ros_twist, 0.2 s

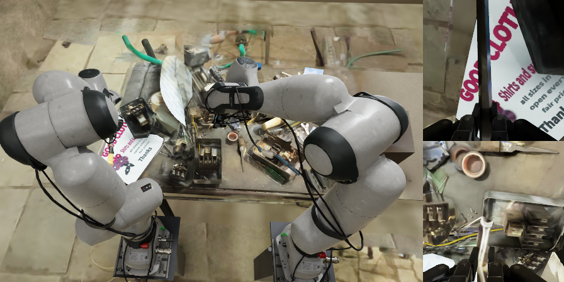R 428 48 188, -6 28 -96, -99 -16 1, 17. L 401 518 117, -10 10 -99, 21 -97 -12, 17. Camera -197 24 1115, 50 3 -86, 5 -100 -1

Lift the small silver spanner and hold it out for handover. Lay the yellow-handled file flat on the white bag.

right_twist: {linear: {x: -0.002, y: 0.049, z: -0.002}, angular: {x: 0.02, y: -0.01, z: -0.16}}
right_gripper: {position: 0.000}
left_twist: {linear: {x: 0.017, y: 0.012, z: -0.088}, angular: {x: 0.00, y: 0.00, z: 0.00}}
left_gripper: {position: 0.000}
